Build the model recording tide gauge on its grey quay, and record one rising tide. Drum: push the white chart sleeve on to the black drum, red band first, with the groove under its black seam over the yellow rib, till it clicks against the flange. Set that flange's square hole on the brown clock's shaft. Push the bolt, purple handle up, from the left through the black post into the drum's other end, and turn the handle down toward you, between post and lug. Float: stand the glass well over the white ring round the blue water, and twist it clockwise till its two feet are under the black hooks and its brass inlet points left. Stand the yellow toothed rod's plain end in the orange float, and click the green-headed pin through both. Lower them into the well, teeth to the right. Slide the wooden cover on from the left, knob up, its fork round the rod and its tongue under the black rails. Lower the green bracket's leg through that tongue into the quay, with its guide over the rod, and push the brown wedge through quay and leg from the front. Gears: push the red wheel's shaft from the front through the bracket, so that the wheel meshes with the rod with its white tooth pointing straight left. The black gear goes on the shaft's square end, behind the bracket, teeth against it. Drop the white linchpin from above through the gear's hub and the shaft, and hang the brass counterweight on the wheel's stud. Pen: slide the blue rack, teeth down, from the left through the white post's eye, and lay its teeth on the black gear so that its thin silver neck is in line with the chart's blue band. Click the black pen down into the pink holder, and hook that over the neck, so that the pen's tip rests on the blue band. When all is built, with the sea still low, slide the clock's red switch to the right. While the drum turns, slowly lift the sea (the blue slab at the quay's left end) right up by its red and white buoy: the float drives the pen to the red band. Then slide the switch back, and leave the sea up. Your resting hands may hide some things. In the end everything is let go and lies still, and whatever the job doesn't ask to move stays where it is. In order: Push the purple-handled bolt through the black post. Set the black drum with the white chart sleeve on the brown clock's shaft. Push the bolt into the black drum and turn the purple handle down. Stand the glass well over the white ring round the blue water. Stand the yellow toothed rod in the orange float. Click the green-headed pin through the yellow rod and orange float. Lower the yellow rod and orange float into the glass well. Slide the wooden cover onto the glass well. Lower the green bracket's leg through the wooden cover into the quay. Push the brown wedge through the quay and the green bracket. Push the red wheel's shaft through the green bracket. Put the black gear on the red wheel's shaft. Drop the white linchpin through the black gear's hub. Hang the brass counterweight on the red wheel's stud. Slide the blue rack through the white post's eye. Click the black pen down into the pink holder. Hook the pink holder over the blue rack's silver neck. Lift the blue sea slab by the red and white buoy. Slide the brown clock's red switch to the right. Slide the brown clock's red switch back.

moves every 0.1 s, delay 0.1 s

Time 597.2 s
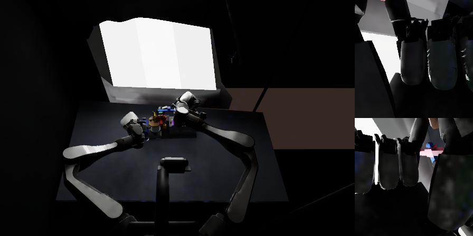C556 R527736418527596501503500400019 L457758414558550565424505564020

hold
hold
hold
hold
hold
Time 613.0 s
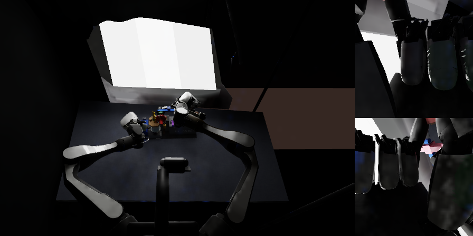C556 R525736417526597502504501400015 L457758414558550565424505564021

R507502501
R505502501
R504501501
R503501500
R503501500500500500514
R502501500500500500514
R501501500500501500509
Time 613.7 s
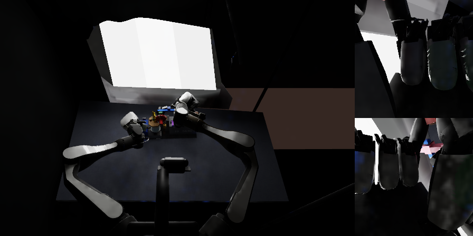C556 R526736417526597501504501400017 L457758414558550565424505564021

R500500500500500500507
R500500500500500500506
R500500500500500500505
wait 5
R500487500 L491492490
R501474500 L483484479
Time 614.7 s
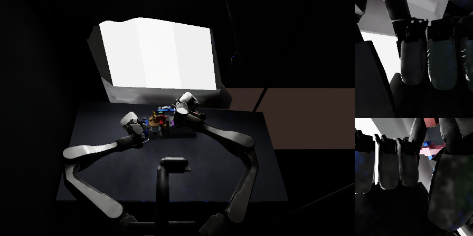C556 R526736417527596501503500400021 L457758413558550564424505565021

R511467493500500501505 L465479465500500499507
R520467485500500501505 L451477457501500499507
R536474473500501501505 L443479457501499501506
R546479465500501501505 L440482459500497503505
R547484464500502500505 L460488475500497502505
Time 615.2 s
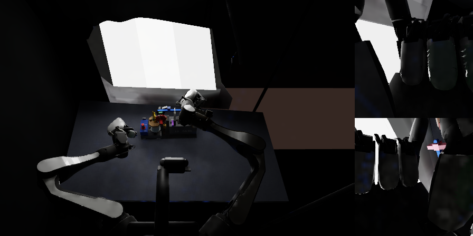C556 R534723410527596501505500400022 L442750397560549563425506566023

R543487468501503501500 L480494489
R526493481 L494498497
R512497492 L502500498
R502499499 L502500499
hold
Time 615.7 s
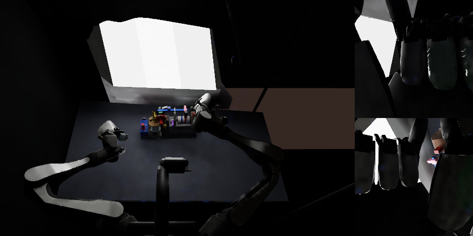C556 R547719400526596501502500400022 L433747393557550565423505564024

hold
hold
hold
hold
hold
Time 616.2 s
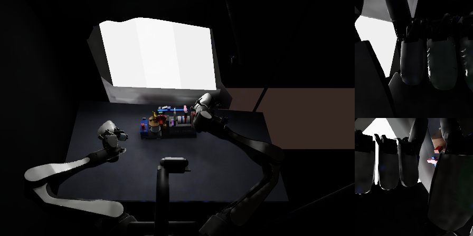C556 R547718400526597501502500400022 L434747393558550565423505564024

hold
hold
hold
hold
hold
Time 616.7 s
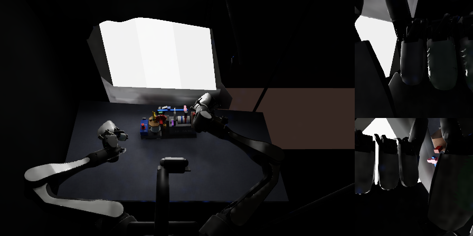C556 R547718400526597501502500400022 L434747393558550565423505564024

hold
hold
hold
hold
hold
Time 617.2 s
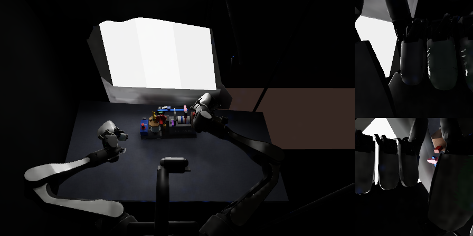C556 R547718400526597501502500400022 L434747393558550565423505564024

done
